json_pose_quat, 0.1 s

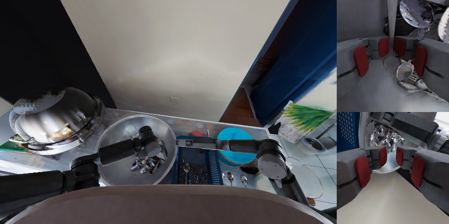R 363 -48 253, 31 73 -61, -19 68 71, 26. L 335 64 25, -1 -10 -99, 41 91 -10, 12. Base. Head 0 50. Camera 78 0 892, 63 0 -77, 0 -100 0
{"right": {"position": [0.363, -0.048, 0.253], "rotation": [0.184, -0.025, 0.898, 0.400], "gripper": 0.026}, "left": {"position": [0.335, 0.064, 0.025], "rotation": [0.006, 0.210, 0.976, -0.052], "gripper": 0.012}, "base": [0.000, 0.000, 0.000], "head": [0.000, 0.878]}

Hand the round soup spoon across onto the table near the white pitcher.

{"right": {"gripper": 0.034}, "left": {"position": [0.332, 0.064, 0.026], "rotation": [0.005, 0.209, 0.976, -0.053], "gripper": 0.011}}
